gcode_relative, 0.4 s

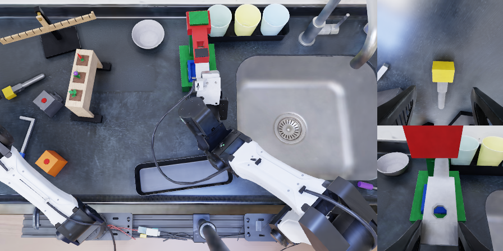R 351 -37 126, 85 5 -53, 5 -100 -1, 36. L 367 550 64, 12 -16 -98, 85 53 2, 57. Camera 60 0 885, 24 0 -97, 1 -100 0

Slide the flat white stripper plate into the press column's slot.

T1 G91 G1 X-0.4 Y0.0 Z-0.8 A0.2 B-0.1 C0.0 S0.0
T2 G91 G1 X0.0 Y0.0 Z0.0 A0.0 B0.0 C0.0 S56.4
